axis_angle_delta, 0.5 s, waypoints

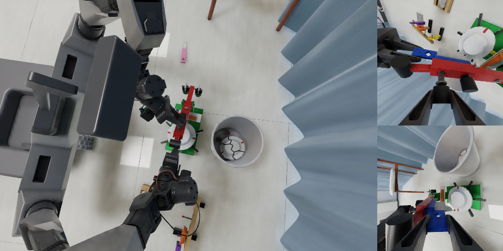R 318 -74 400, 7 74 -67, -6 -67 -74, 28. L 317 30 426, 73 -34 -60, -20 73 -66, 26. Camera 365 -89 1080, -2 16 -99, 99 15 0

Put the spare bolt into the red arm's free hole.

right position: 0.0 0.0 0.0; rotation: 0.78 0.58 0.23 0.1; gripper: 0.0
left position: -0.1 -0.1 -0.2; rotation: 0.04 0.34 -0.94 0.2; gripper: 3.9
